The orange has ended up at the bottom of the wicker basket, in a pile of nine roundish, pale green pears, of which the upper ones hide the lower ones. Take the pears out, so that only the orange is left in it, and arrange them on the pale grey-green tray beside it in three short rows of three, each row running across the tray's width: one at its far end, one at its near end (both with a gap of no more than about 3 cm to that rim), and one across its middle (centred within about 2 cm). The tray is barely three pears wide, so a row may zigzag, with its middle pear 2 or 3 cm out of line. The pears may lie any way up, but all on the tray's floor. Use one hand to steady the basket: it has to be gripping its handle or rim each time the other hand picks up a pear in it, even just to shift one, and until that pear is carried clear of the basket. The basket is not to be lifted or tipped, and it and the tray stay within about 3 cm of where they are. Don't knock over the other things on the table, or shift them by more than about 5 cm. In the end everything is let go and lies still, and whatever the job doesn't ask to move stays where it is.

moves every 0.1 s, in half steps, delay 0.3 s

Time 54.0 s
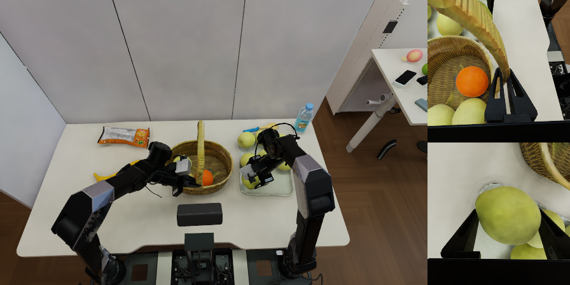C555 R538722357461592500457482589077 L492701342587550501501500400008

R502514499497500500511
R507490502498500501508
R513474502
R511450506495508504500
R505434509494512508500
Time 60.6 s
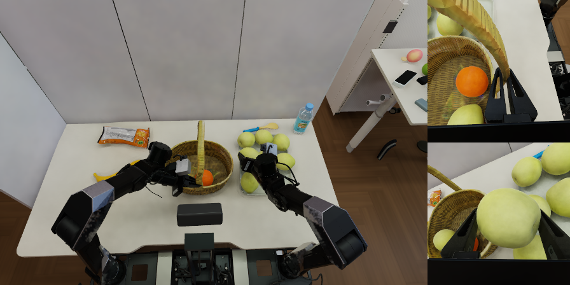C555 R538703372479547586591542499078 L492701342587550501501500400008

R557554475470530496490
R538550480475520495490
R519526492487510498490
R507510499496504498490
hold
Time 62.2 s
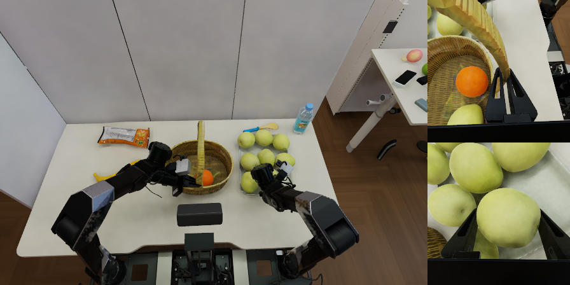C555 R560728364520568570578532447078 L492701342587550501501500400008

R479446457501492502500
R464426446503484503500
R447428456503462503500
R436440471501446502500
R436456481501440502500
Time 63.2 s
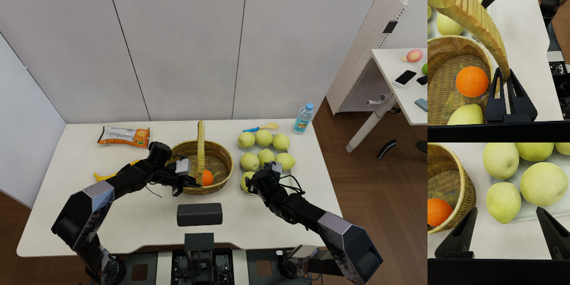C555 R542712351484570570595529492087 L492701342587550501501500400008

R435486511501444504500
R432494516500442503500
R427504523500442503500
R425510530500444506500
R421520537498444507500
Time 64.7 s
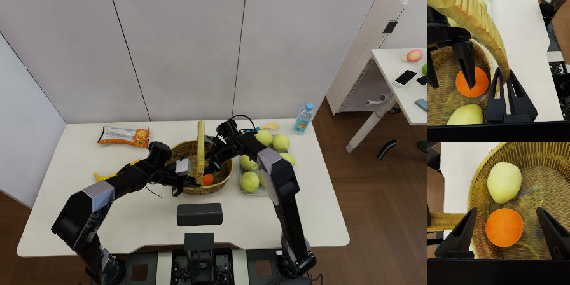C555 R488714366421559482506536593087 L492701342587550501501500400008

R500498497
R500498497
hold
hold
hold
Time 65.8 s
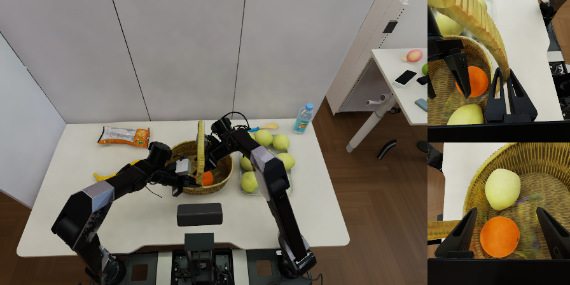C555 R483716366421558479504539592087 L492701342587550501501500400008

R454544484
R461538489
R465534490
R481522493499502498468
R493514498499502498468
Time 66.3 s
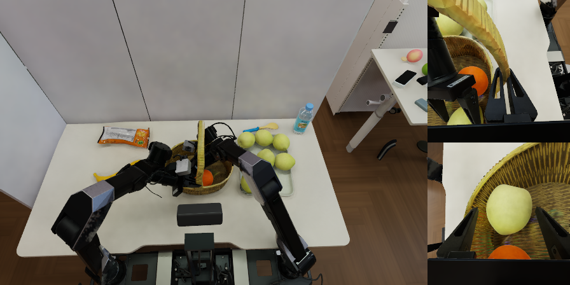C555 R471723362421557478508545589084 L492701342587550501501500400008

R500506497499500498480
R500504497499500498485
R500504497497500500485
R500504497497500500485
R500504497
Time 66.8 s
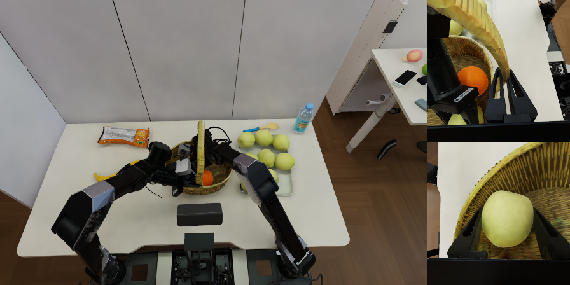C555 R467726362421557479509545589067 L492701342587550501501500400008

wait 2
R505486503497504503490
R511472509494510508490
R524444519489520515490
R535416528491526521490
R554408530496524520490
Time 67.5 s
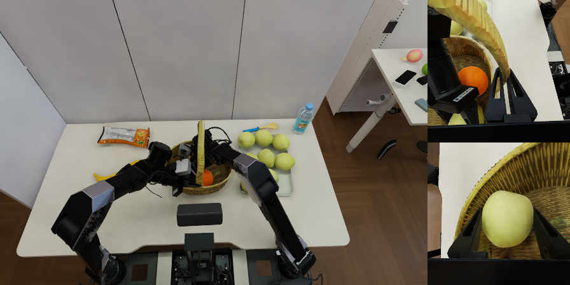C555 R468726362420556478510548587067 L492701342587550501501500400008

R569414522497520515490
R595432506501516504490
R614440492507512499490
R631444480509506495490
R636448478509504492490
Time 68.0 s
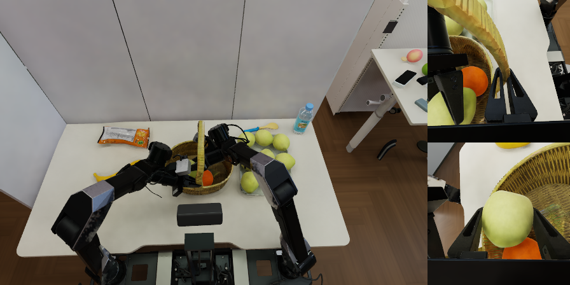C555 R478710364412545487518557580067 L492701342587550501501500400008

R639452478506504489490
R639454478508506488490
R642462484511508491490
R644472487511508491490
R646494495509514492490
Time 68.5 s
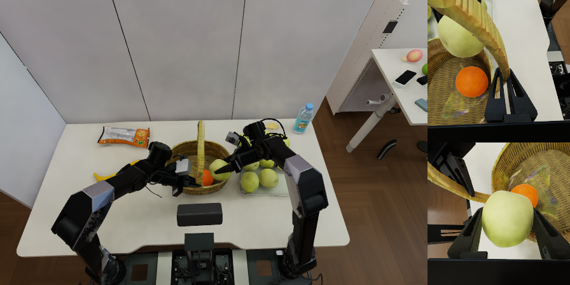C555 R509701358415552491523552582067 L492701342587550501501500400008

R644510502509518492490
R643532506509520492490
R640548512508522493490
R634558514506522495490
R629562515505522496490
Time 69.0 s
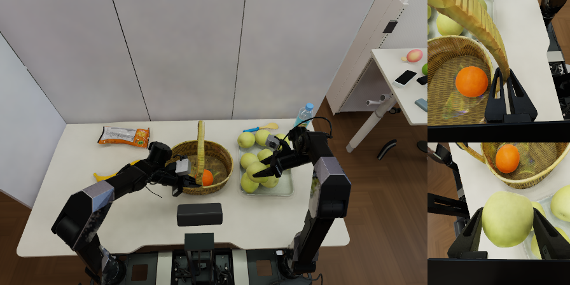C555 R543699354419558501531542585067 L492701342587550501501500400008

R601550513503518497490
R577536510502514499490
R542518506502506499490
R518506503
R507500502
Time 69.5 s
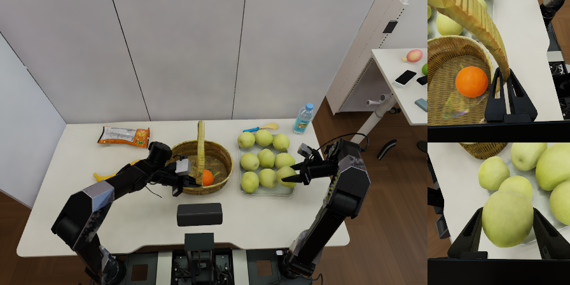C555 R571711357422560516544536582067 L492701342587550501501500400008

R505500503
R505500503
R505500503
R504500502
hold
hold
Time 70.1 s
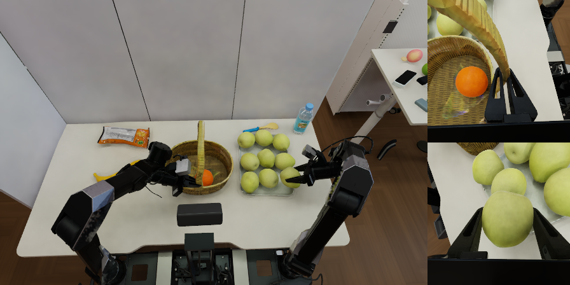C555 R574712357422560517546536581067 L492701342587550501501500400008

R501520504 L500500500500500500532
R502540506 L500500500500500500532
R500554503 L500500500500500500525
R498556501 L500502500500500500506
R499548498 L493498501500498500500
R497542497 L487494500
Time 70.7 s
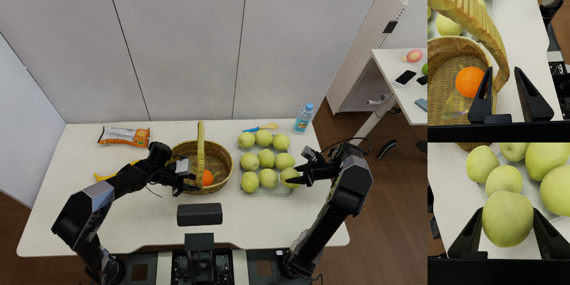C555 R574717359423561518546534582067 L492701341587550501501500400036

R497526497498500501514 L477488498500494500507
R497512497498500501511 L472484498500490500507
R512492495500500500508 L468482496501490502509
R523480493 L468482496501490502505
R542452490503506500500 L468482496500490500505
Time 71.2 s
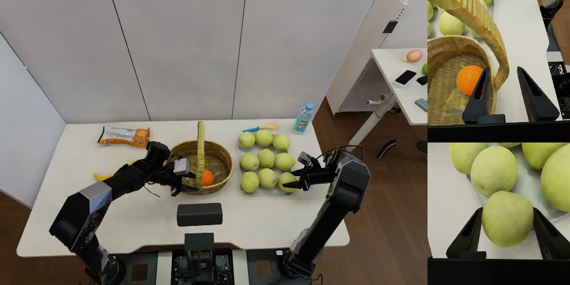C555 R574726359423561517546535582073 L490700341587549502503500400043

R553434488508510501500 L468482496500488500500
R540416492524520498507 L466482495498488501500
R519406494539528496507 L467482492498488501500
R497396490545532491512 L468482493501488502500
R486398483542534488509 L469484495501488502500
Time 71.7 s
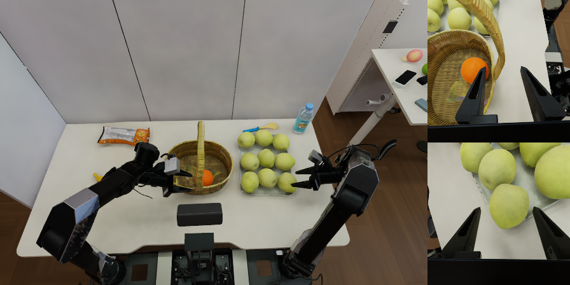C555 R582717357423560523548532582078 L484695340586550509510500401051

R483418480532528485511 L474486494500490500500
R485438479521520485507 L479490494500492500500
R491470489509510492500 L486496496
R496490495505502496500 L492500499
L494502500
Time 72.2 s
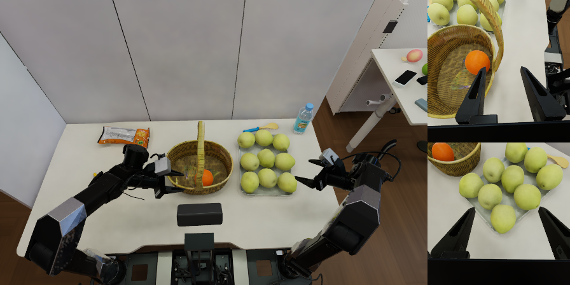C555 R582694355438553558570503571095 L478692339585550516518500402051

L496504501
L496502501
L496502501
hold
hold
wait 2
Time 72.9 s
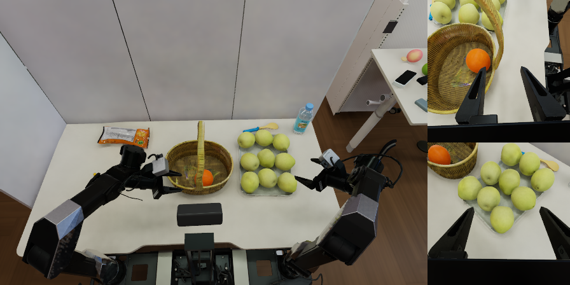C555 R581692353442553562572499569096 L476691339585550517519500402051

hold
hold
hold
hold
hold
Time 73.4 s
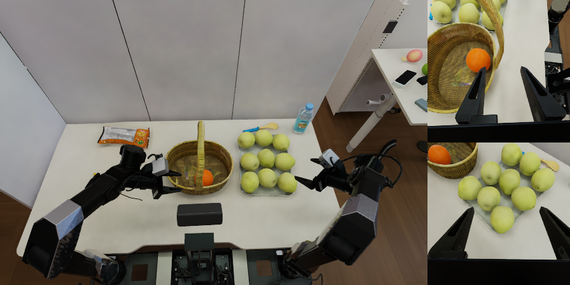C555 R581692353442553562572499569096 L476691339585550517520500402051

hold
hold
hold
hold
hold
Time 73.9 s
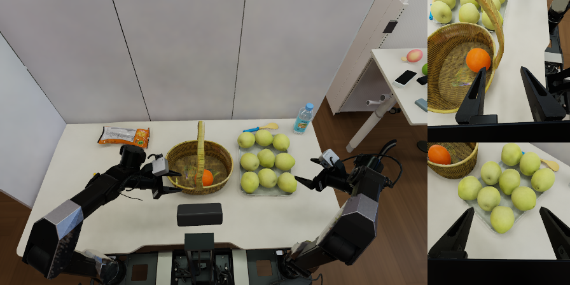C555 R581692353442553562572499569096 L476691339585550517520500402051

done
